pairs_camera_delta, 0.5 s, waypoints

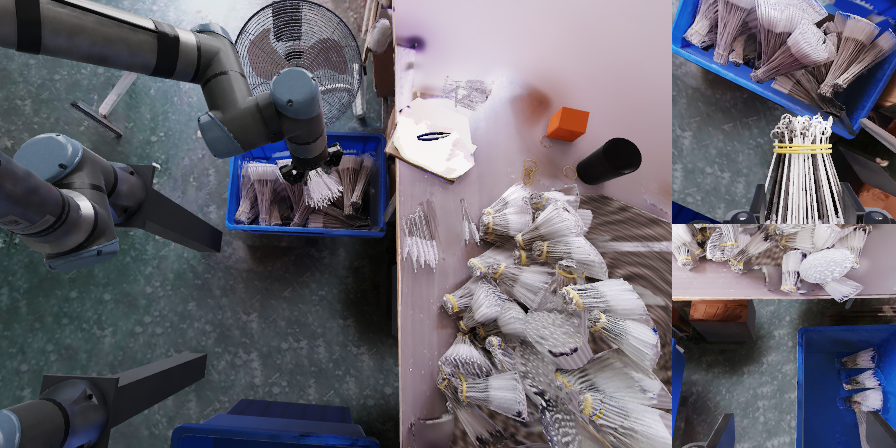R -197 385 335, 45 21 87, -2 97 -22, 87. L -49 -108 818, 4 30 95, 91 -40 9, 52. Camera 1493, 0 -23 -97

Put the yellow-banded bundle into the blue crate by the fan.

L: position x=+15 y=-81 z=+157 rotation rx=-1.9 ry=-1.9 rz=-12.0 grip=-40
